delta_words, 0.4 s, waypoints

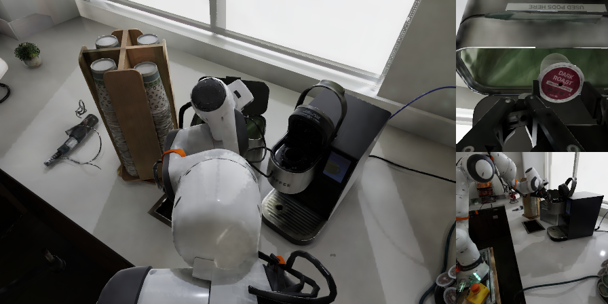R -5 613 671, 10 78 62, -98 -2 18, 49. Camera 866, 0 75 66, 100 0 0

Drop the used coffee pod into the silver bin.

R right 2 up 5 away 8 tipaway 2 ccw 1 tipright 2 close 15
